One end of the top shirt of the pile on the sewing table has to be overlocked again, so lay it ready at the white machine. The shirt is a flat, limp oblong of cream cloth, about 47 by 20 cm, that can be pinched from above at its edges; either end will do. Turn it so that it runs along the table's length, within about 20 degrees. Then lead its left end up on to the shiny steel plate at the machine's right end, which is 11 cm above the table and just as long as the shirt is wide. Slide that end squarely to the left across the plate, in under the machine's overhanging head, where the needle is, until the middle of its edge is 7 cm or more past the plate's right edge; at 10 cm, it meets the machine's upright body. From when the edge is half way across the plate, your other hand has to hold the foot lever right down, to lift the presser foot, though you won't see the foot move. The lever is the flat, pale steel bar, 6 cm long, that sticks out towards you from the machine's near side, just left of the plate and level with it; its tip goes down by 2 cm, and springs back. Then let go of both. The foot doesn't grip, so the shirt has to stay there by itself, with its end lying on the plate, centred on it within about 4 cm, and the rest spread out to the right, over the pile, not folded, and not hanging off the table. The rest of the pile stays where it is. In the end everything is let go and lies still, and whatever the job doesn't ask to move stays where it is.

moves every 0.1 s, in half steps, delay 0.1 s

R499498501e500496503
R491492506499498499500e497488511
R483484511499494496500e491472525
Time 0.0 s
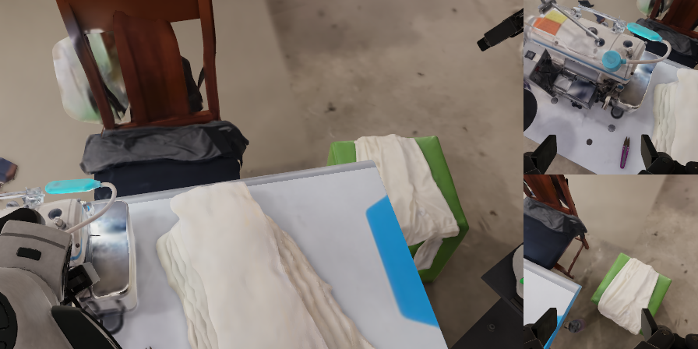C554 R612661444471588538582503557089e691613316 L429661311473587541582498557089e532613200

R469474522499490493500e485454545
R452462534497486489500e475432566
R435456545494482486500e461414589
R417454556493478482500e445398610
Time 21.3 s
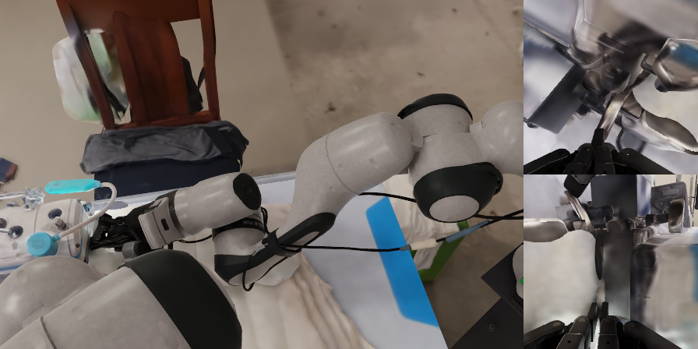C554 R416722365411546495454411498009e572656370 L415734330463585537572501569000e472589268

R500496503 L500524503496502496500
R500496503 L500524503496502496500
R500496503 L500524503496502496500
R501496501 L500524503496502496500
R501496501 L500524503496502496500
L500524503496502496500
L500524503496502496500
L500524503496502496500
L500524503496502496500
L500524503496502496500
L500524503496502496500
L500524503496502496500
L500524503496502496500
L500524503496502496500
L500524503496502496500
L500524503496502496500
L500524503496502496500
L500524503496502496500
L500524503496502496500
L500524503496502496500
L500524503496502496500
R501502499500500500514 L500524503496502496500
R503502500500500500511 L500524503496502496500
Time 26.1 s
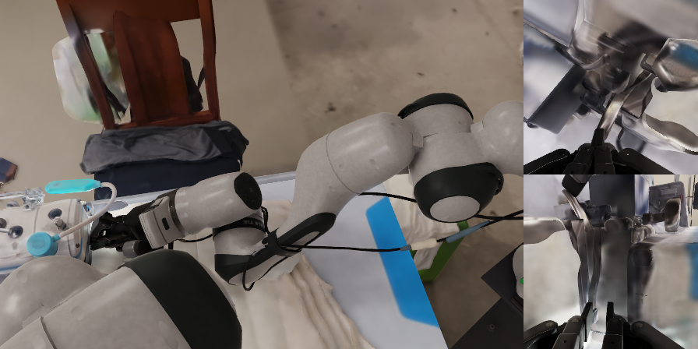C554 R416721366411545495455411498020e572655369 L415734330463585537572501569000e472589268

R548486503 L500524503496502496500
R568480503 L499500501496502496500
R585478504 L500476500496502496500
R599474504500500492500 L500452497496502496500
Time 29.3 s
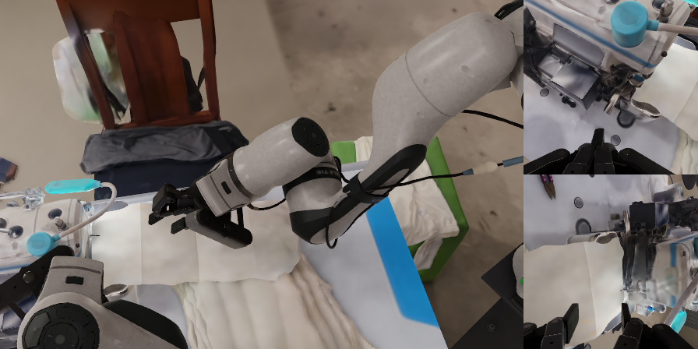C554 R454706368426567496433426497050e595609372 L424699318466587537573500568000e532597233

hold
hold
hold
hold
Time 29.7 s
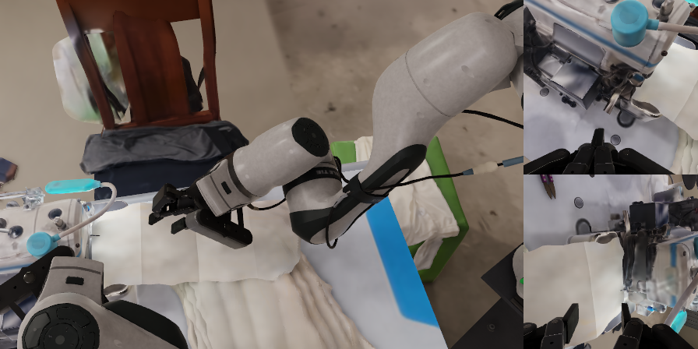C554 R454706368426567496433426497050e595609372 L424699318466587536574500568000e532597233

hold
hold
hold
hold
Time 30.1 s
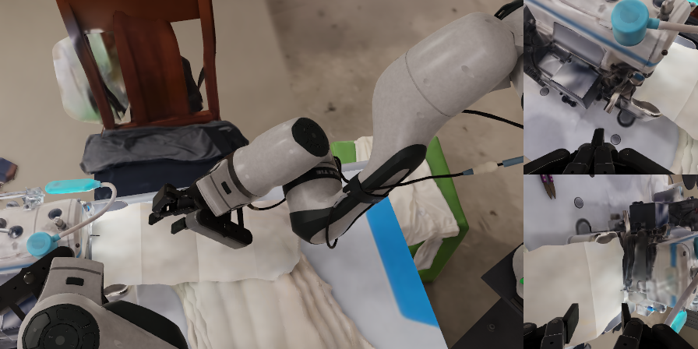C554 R454706368426567496433426497050e595609372 L424699318466587536573500568000e532597233

hold
hold
hold
L499498504
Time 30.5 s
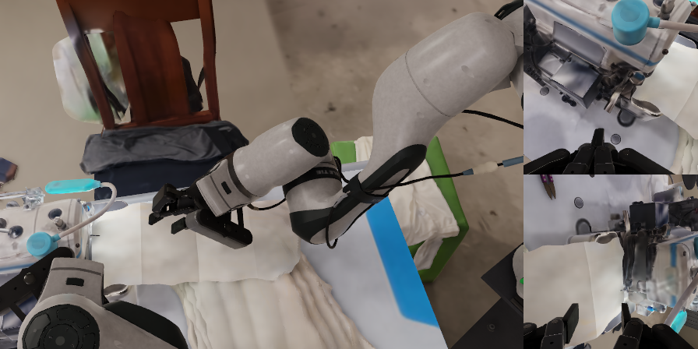C554 R454706368426567496433426497050e595609372 L424699318466587536573500568000e532597233

done
